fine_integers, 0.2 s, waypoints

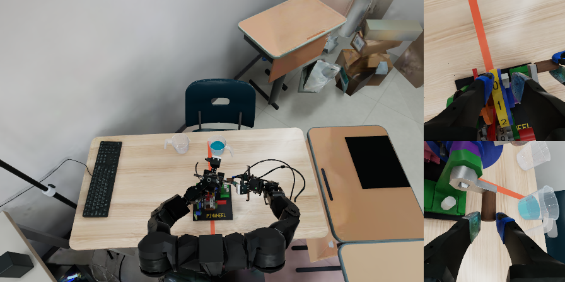R 357 -107 90, 42 77 -47, 77 -2 64, 17. L 362 -21 137, 49 -12 -86, -25 -97 0, 21. Camera -87 -10 1242, 50 0 -87, -3 -100 -2
35704,-10721,9010,-15201,-20988,-15358,1730,36172,-2120,13697,29469,-3704,8035,2086

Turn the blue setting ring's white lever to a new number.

35623,-10479,9016,-15240,-20921,-15577,308,36150,-2161,13711,29480,-3651,7921,256
